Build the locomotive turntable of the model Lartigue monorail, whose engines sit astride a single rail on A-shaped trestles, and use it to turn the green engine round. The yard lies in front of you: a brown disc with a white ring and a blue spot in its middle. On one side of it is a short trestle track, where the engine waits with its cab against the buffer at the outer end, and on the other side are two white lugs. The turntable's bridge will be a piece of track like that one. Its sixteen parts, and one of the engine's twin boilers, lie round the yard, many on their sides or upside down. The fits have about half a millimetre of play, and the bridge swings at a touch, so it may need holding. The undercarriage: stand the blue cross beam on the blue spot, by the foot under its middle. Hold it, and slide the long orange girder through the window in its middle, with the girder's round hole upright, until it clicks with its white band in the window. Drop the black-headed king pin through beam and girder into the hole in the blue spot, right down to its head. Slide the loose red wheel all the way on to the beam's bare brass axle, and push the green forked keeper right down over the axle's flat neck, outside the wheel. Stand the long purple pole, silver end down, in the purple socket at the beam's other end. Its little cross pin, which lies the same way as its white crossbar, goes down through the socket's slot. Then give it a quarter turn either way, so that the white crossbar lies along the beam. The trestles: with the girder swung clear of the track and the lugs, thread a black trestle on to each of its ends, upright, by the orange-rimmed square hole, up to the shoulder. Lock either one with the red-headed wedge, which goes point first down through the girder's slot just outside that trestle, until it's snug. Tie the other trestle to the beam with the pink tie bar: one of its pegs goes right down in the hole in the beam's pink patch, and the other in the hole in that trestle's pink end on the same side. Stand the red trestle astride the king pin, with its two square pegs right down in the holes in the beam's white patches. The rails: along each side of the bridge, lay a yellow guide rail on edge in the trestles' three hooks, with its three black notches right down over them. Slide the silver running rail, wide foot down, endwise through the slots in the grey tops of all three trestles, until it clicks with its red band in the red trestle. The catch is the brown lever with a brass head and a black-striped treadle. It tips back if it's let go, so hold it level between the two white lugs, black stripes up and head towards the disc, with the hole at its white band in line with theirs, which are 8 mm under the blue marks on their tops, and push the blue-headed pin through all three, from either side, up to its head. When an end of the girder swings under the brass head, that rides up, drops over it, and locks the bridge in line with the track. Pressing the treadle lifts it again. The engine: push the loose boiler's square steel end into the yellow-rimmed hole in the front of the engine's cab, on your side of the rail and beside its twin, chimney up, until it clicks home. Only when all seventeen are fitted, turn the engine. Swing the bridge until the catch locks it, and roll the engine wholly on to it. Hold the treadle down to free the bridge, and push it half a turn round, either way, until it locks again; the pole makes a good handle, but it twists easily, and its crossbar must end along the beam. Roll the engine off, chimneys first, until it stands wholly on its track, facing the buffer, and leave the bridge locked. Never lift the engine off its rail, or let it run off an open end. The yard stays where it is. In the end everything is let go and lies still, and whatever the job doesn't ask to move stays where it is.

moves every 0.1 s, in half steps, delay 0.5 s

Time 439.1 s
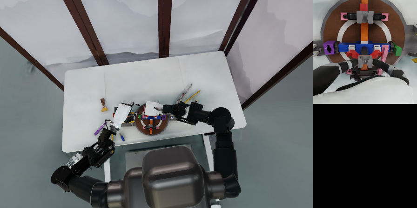C569 R489786342499600502400499502022e572709310 L474752339585545526511436576029e396738249

R500502500
R500506500
R500508500
R500508500
R502508500
R502508500
R500506500
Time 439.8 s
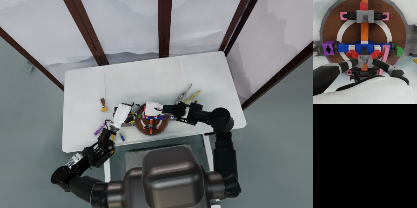C569 R489787342499600502400499502022e572710310 L474752339585545526511436576029e396738249

R500504500
hold
hold
hold
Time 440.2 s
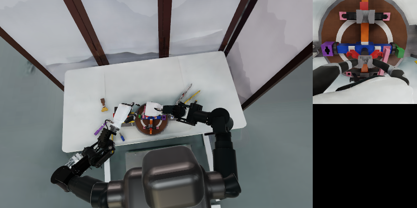C569 R489789342499600502400499502022e572711310 L474752339585545526511436576029e396738249

R502502498500500500514 L493498495506506511489
R500502500500500500509 L485496490514510525489
R502500498500500500519 L478498488514508527500
R502498498500500500516 L476500484511508520500
R502494498500500500509 L476500484509508520500
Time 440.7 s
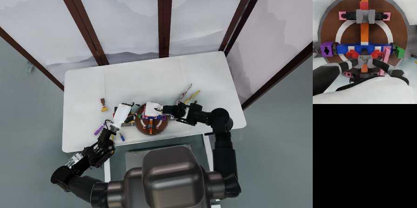C569 R489789342499600502400498502022e571712310 L474752339585545526511436576029e395737249

R504494503 L484502489506504513500
R501490504 L484504489505506509500
R501486504 L480508485506508511500
R499482504 L472510487506506515500
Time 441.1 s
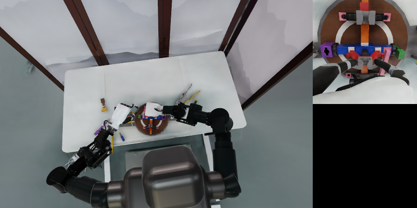C569 R489790342499600502400498502031e571712310 L471752337580555525525432569022e393733247

R499480506 L474510486506506515500
R499486506 L483506493502502511500
R499486506 L483508491503502509500
R499482504 L482510487504506511500
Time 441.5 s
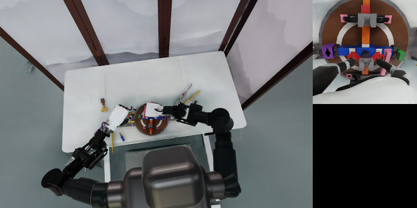C569 R490789341499600502400499501035e572711310 L467752334575561524535432564022e390729245

R499478504 L476514486504506513500
R501478504 L474514486504506513500
R501480506 L478514486502506512500
R507480509 L478516488502504511500
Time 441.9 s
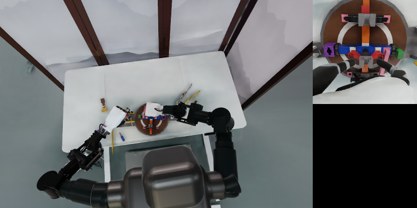C569 R489788341499600502400499501035e572710310 L463754331571567523543433560022e389725243

R513480508500504502500 L478516488502506511500
R515480508500506502500 L478518486502506512500
R516480511 L478516486504506513500
R516480513502504500500 L478518486502506511500e498498486
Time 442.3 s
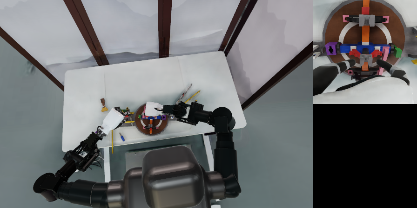C569 R490785341499600502400499501035e573708310 L459756329566572522552435556022e387722240

R513484510 L481514491501504508500e500502486
R505488507 L484518487499504508500
R501490504 L484518487501506508500
R499492504 L480518489502504511500
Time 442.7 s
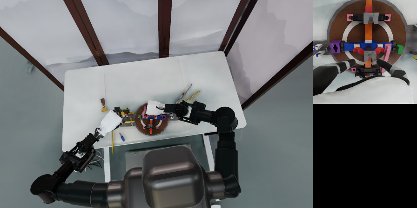C569 R492782342499600501400499503035e575707310 L455760326561576521559438552022e387719239

R499492504 L480520487502504511500
R499492504 L480520487500506510500
R499492504 L482518489500506510500
R500496502 L481516491500506510500
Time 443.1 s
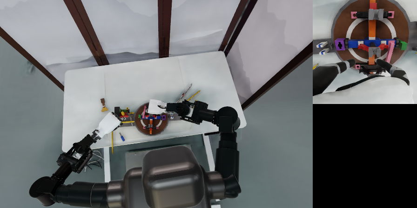C569 R494781343499600501400499504035e577705309 L452763323557580519565442548022e386718237

L482518489500506510500e502506490
L482520489502506511500e502508490
L482526485499504508500
L482522487499506508500
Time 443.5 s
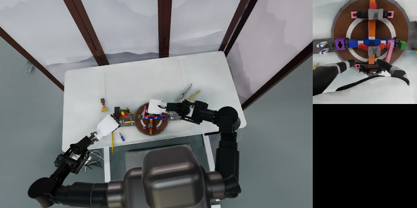C569 R494780343499600502400499505035e577705309 L448767321551584518572446545022e386717236

L482520487500506510500
L484520489500506510500
L484520489500506510500
L483520491500506510500
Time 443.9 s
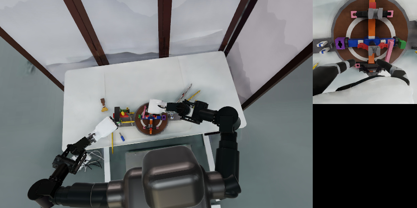C569 R494780343499600502400498505035e577705309 L444770319546587517577452541022e386717235

L483520491501506508500
L483520491501506508500
L485520492500506510500
L493512495501504506500
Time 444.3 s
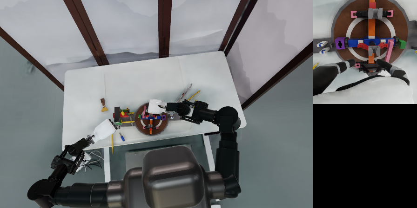C569 R494780343498600502400498505035e577705309 L441775316540590514582457537022e386717234

L492512497499504504500
L489518494499506508500
L487520494500506510500
L487520492501506508500
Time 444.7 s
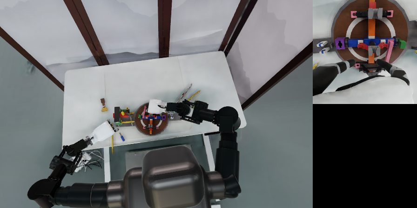C569 R494780343498600502400498505035e577705309 L437780314535593513587463533022e386717234

L487522492501506508500
L489522494500506510500
L494510497499504506500
L494512497499504504500
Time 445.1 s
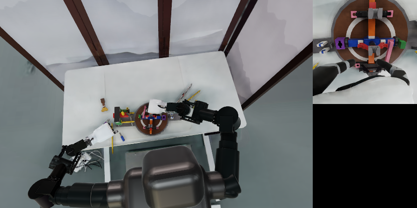C569 R494780343498600502400498505035e577705309 L435783312530595511590468531022e386718235

L490520496499506508500
L491522494498508510500e499496516
L490520496498508510500e499492518
L486516502502506511500
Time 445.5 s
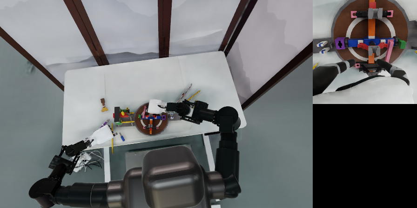C569 R494780343498600502400498505035e577705309 L432788310524597509593474527022e386718235

L488514502501504508500
L494518499499506508500
L496518499499506508500
L496516499499506508500e499492518
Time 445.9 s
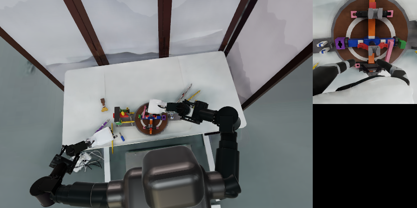C569 R494780343498600502400498505035e577705309 L431793308519598506595480523022e387719237

L496516499499506508500e499488520
L492506509503504507500
L495506505501504506500
L498510502
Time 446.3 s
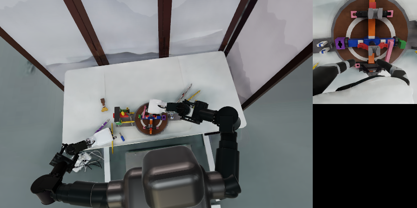C569 R494780343498600502400498505035e577705309 L428797307512599505597487519022e387719239

L498508502499502504500
L498508500499504504500e499488516
L500506502e499488518
L497498516504500503500
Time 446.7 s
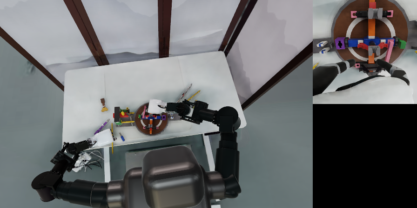C569 R494780343498600502400498505035e577705309 L427800306507600503599493515022e387718242

L499502508
L500506502500502502500
L500506502
L502506502500502502500e502492514
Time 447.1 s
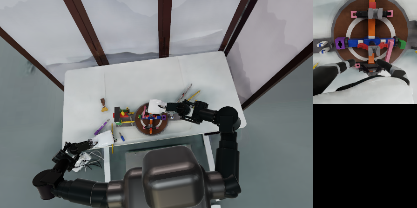C569 R494780343498600502400498505035e577705309 L427803305505600501599495513022e387718243

L502506502e501490516
L500498512504502503500
L499502508
L500506502500502502500
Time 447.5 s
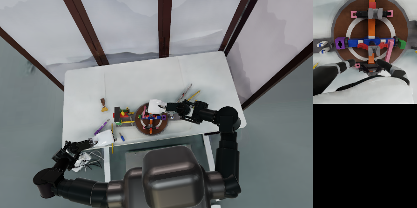C569 R494780343498600502400498505035e577705309 L426804306503600501599497513022e387718245

L500506502
L500506502
Le500492510
Le500490510
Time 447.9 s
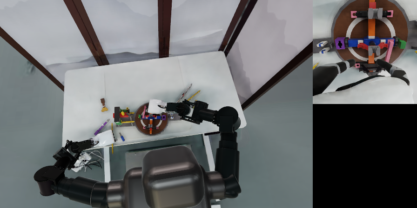C569 R494780343498600502400498505035e577705309 L426806306501600501599499511022e387717247

L500492512
L501494508
L500496502
hold
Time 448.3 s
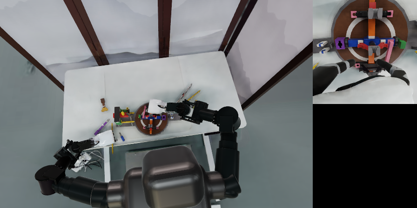C569 R494780343498600502400498505035e577705309 L426807306501600500599499511022e387718248

hold
hold
hold
hold
